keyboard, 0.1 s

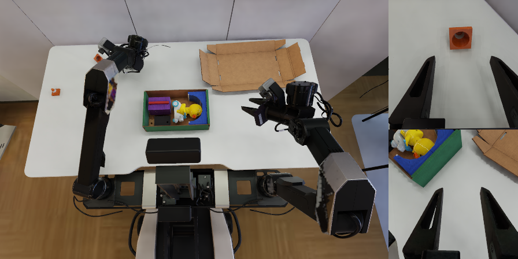R 180 649 300, -61 60 52, 72 13 68, 41. L -375 778 569, -82 42 39, 43 0 90, 60. Camera 820, 0 95 31, 100 0 0

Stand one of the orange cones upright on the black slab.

R> x1 L> a1 f1
